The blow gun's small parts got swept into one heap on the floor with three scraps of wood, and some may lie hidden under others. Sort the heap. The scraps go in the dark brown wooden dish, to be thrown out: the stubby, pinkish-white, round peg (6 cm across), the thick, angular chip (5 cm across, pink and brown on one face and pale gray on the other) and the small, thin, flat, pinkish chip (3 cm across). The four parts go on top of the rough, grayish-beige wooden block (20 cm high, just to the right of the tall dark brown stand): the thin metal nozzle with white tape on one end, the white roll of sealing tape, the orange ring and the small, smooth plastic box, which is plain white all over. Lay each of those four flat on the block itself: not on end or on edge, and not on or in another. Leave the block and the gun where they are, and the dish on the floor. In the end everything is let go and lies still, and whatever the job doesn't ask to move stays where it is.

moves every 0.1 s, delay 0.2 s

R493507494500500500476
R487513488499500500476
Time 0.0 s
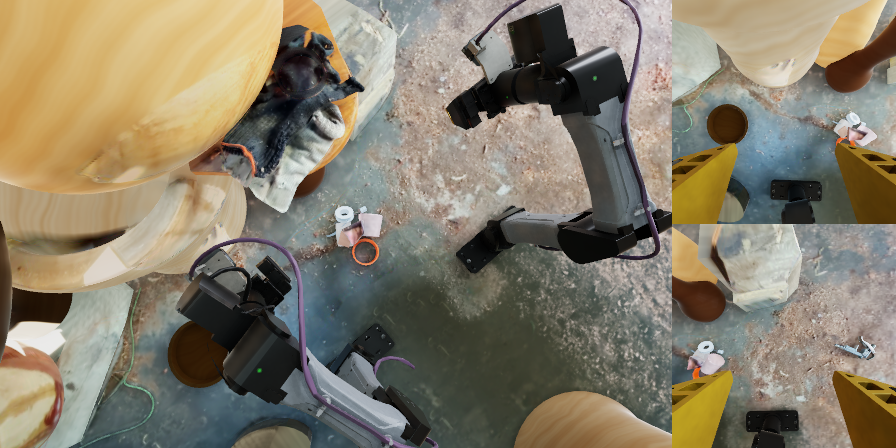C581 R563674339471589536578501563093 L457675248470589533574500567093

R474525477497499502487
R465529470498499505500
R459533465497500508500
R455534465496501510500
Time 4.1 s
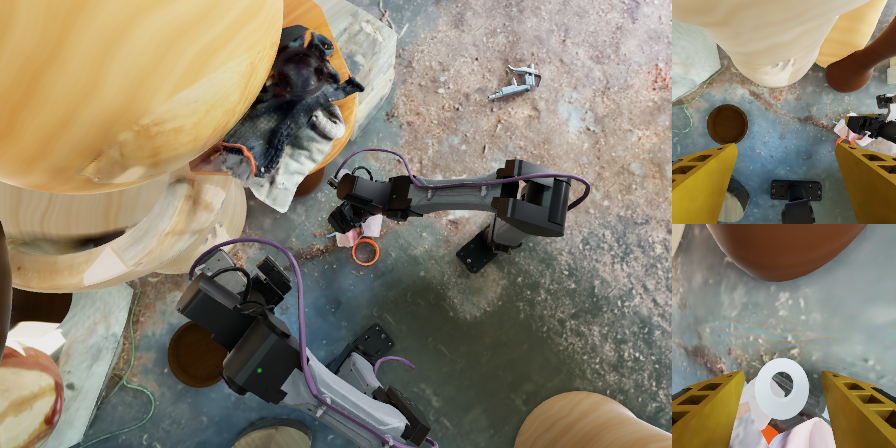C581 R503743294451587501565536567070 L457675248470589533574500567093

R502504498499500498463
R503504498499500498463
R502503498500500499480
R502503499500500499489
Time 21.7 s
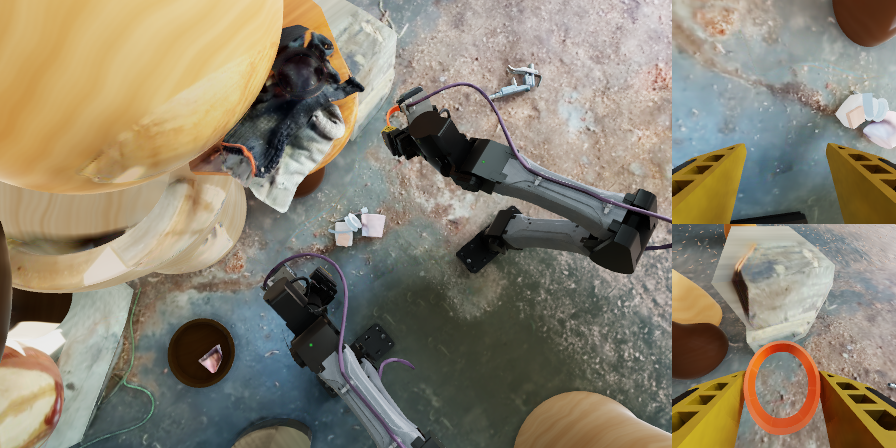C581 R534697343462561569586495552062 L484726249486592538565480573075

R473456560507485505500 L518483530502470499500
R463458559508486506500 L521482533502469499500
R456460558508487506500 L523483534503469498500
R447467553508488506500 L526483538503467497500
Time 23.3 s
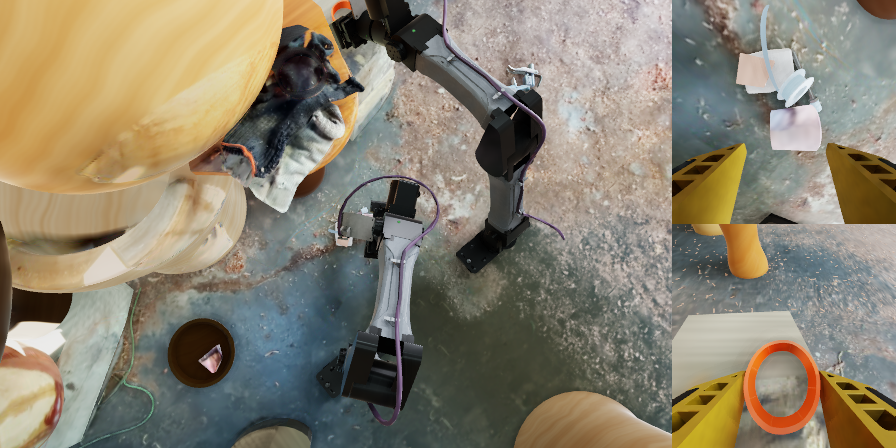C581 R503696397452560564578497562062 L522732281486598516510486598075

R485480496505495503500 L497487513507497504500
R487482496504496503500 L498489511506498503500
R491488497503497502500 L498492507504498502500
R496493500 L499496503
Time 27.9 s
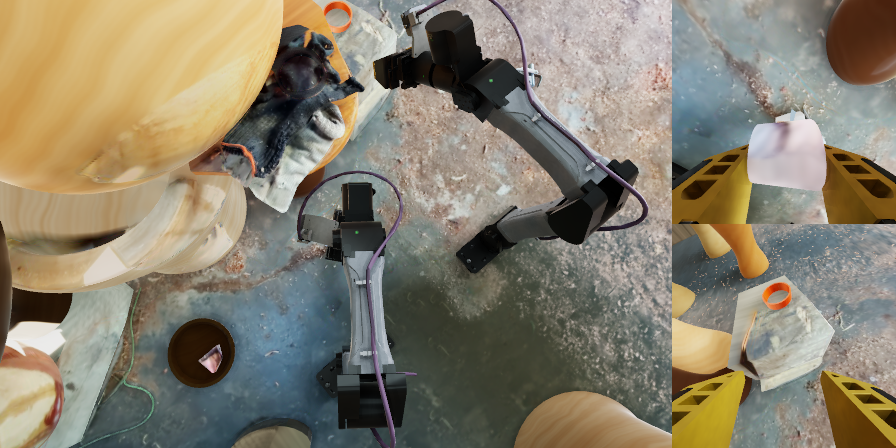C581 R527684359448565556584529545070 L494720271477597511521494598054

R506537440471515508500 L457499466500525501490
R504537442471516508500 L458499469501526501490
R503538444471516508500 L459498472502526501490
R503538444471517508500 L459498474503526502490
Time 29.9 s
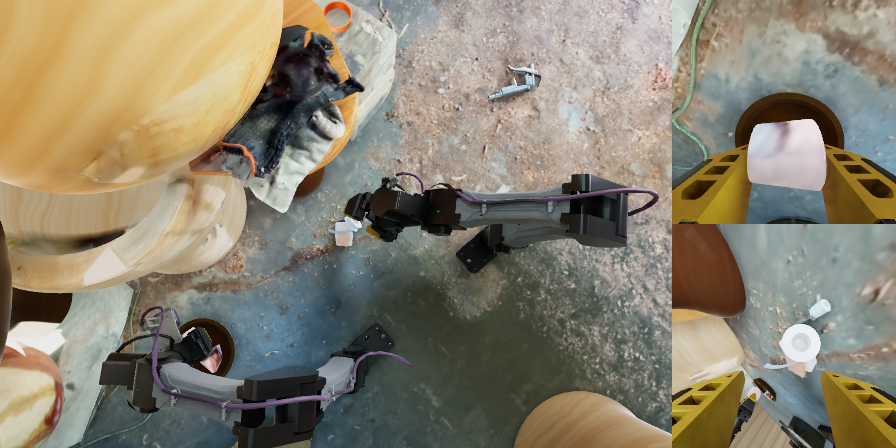C581 R511730287436577504569559458070 L413733213487598514587505549054

R512511505501504496500 L494493508506502504490
R512511505502504496500 L496492507506501503490
R511509505502503497500 L497493507506501502490
R508505503501502498500 L498493507506501502490
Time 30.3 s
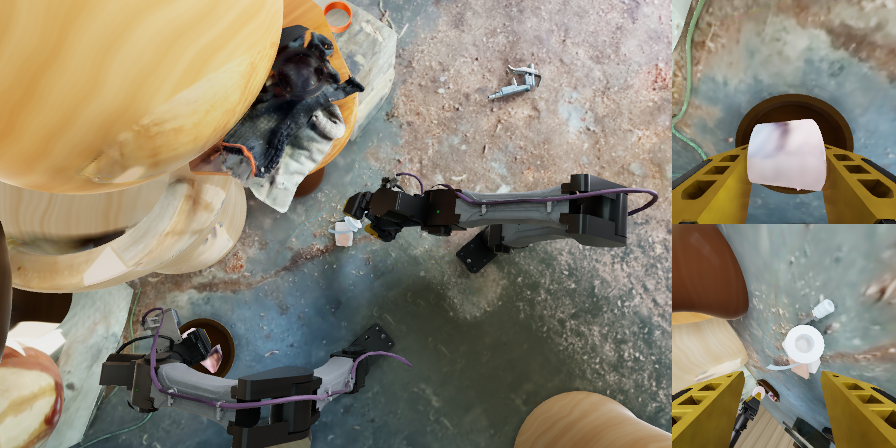C581 R512731287437578506569559457070 L412734213486598514588506547054

R504501502 L498493506505501502490
R502498501 L498493504504500502490
R501498501 L498494502502500502490
R501498500 L498494501
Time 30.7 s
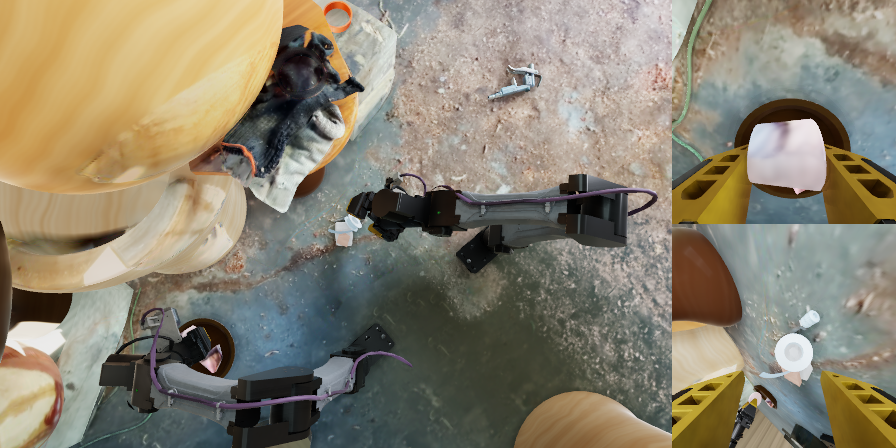C581 R513733288439579507569558456070 L412733215486597518589504546054

R501498500 L498495500
L498495500
L499495499
L499495499
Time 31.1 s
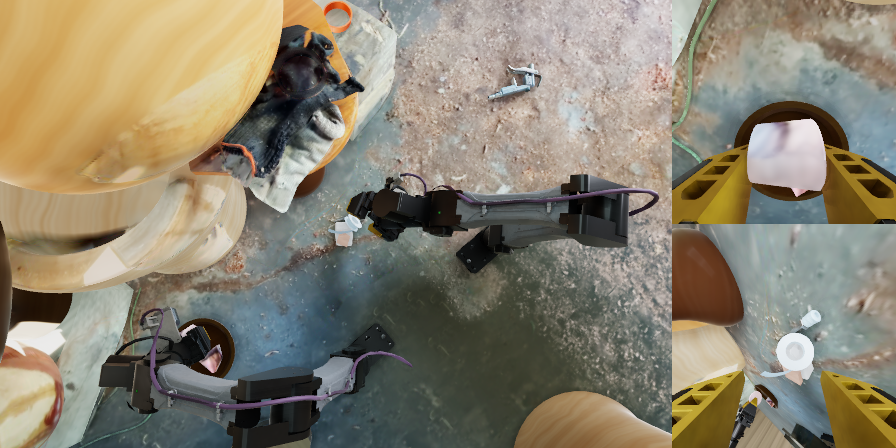C581 R513732288438578508568559457070 L412733215486597519589504546054

R501501499 L499495499
R501501500 L499495499
L499496500
L499496500
R501501499 L499498499
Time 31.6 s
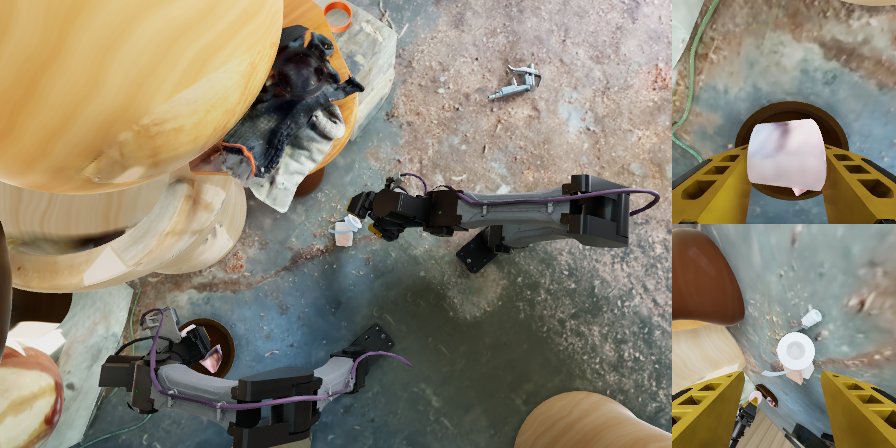C581 R513732288438578508568558457070 L412733215485597519589504546054

hold
hold
hold
hold
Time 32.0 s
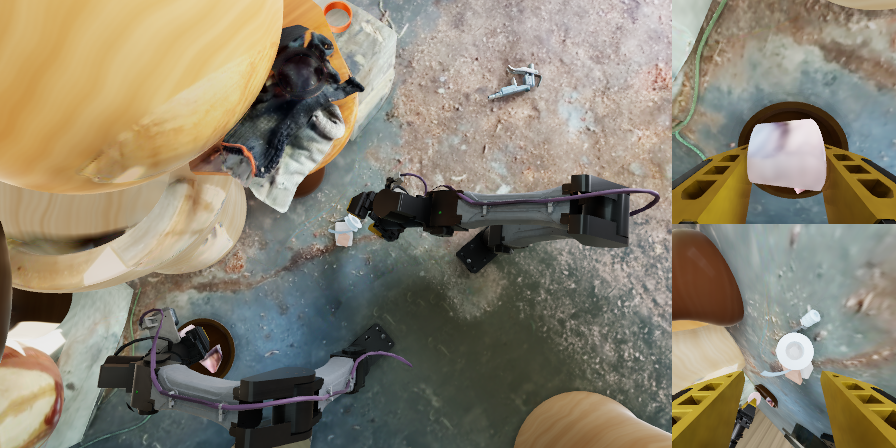C581 R514732288439579508569558456070 L412732215484597519588505546054

R497509500500500498500 L500508499500500498490
R494517500499500497500 L500515498500500496490
R492524501499501496500 L500519497500500495490
R489526502499501497500 L501524498499500494490
R487520502 L502527499499500494490
R487514503500501502500 L503528499500500493490
R488510502 L503526499500500493490
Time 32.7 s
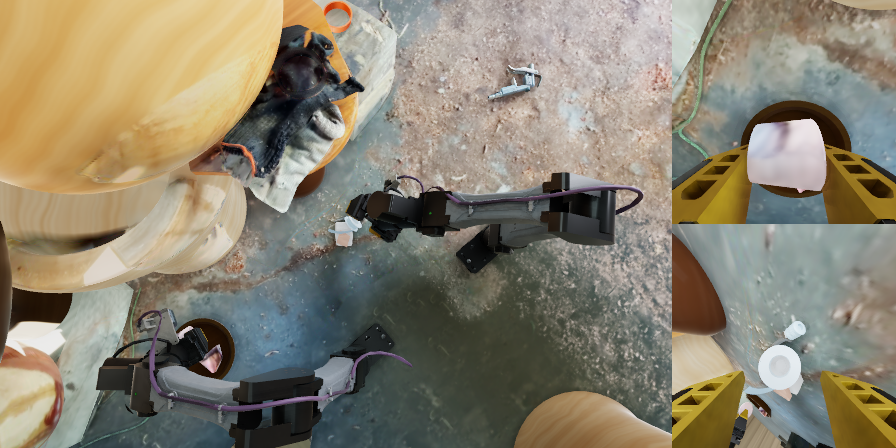C581 R513740288445583507573552456070 L411732215484597519588505547054

R490509502 L504524499499500493490
R492507502500500501500 L505522500500500494490
R494506502 L504520500500500494490
R495506501 L504520500500500495514
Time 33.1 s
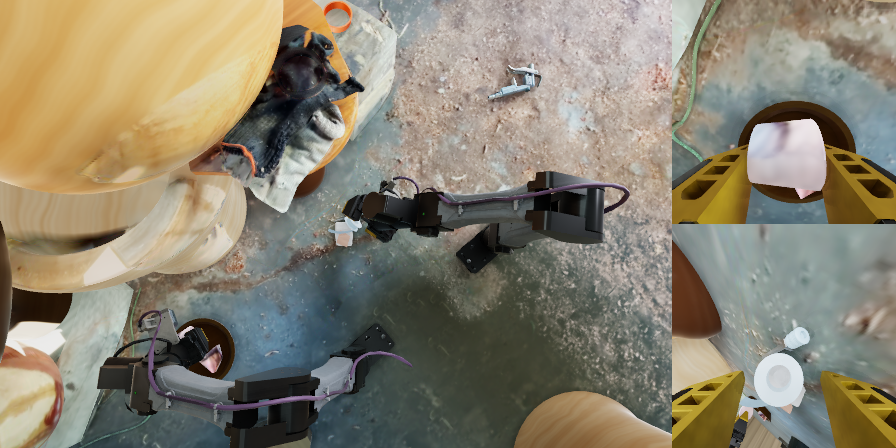C581 R512742288444582507572553456069 L411734214485597519588504547054

R495506500 L505520500500500494512
R495506500500500500463 L504517500500500495509
R496506500500500500463 L505513500500500496500
R496503501500500501481 L504507500
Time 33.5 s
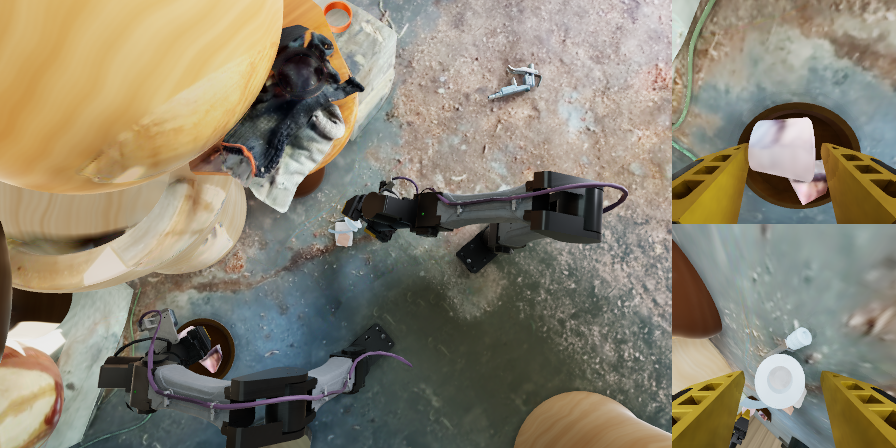C581 R511743289443582507572553456049 L410738214487597519588502547065

R499503500500500499488 L504503500
R499503500500500499488 L504503500
R499503499500500499488 L504503500
R499503500 L504492499
R499503500 L505481498
R500503501 L511464500500501499500
R500503500 L516447503500502499500
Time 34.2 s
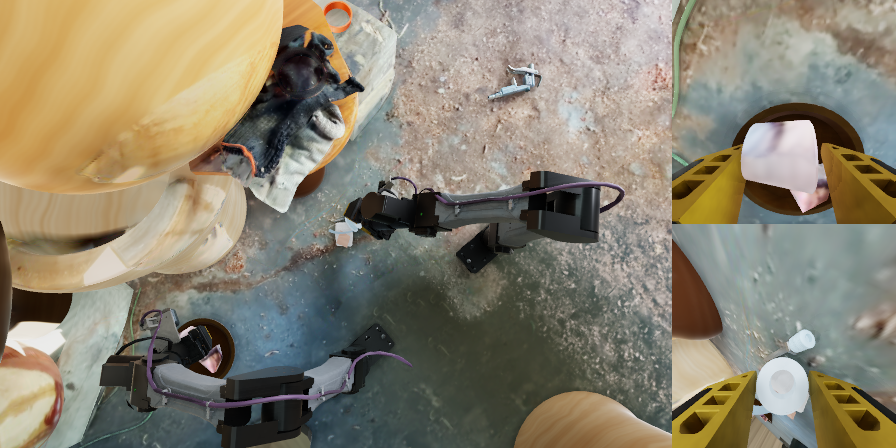C581 R511743289443582507572554456045 L411738214488597519588501547065

R500492500 L530443513500506501500
R499481500 L542443522501509502500
R500462503 L554455529501512502500
R500444505 L563471535501515499500
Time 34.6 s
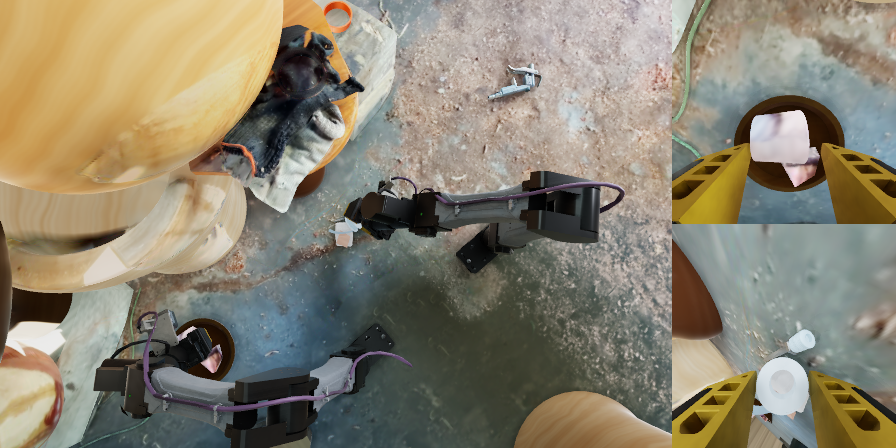C581 R511743289444582507572553456045 L414727215488597519589502546065

R505432517506495499490 L565486535501516497472
R513433529510491496490 L562490534502515498472
R524445541517485490490 L560492534502515499486
R530455545521479485490 L559491534503514500500
